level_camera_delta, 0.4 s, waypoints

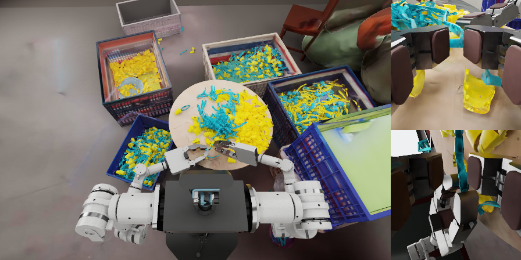R 123 1283 543, -82 39 42, 27 91 -32, 37. L 68 1309 525, 92 9 39, 39 0 -92, 22. Camera 1354, -1 89 46, 100 1 0

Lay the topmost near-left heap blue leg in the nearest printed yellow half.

R504495505477491483499 L500501500501501500501
